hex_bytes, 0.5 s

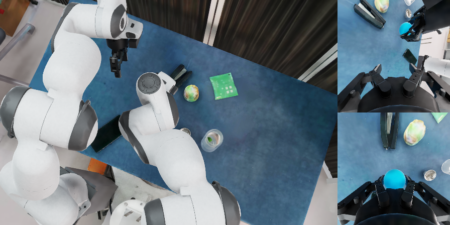R -59 1402 290, 2 100 -1, 79 -2 -62, 60. L -181 1330 424, 1 85 -52, -17 -51 -84, 85. Camera 1473, -1 98 19, 100 1 0

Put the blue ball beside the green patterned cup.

964A9B8667F78055F6C407E09559999277885D4005
